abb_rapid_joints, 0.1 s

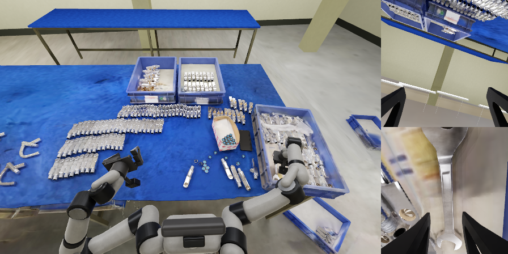R joints 36 133 32 -72 -58 -74 6, 376 -566 88, 2 -12 -99, 37 92 -10, 35. L joints 32 78 126 -132 22 -46 -85, 281 254 428, 93 1 -38, -14 94 -32, 89. Camera -69 18 1013, 63 -3 -77, -4 -100 2
T_ROB_R: MoveAbsJ [36.0,133.2,32.2,-72.3,-58.1,-73.5,5.8], vmax, fine, tool0;
T_ROB_R: g_MoveTo 35.3;
T_ROB_L: MoveAbsJ [31.8,77.7,125.8,-132.2,21.7,-45.6,-84.9], vmax, fine, tool0;
T_ROB_L: g_MoveTo 89.1;

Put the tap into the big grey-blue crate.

T_ROB_R: g_MoveTo 40.4;
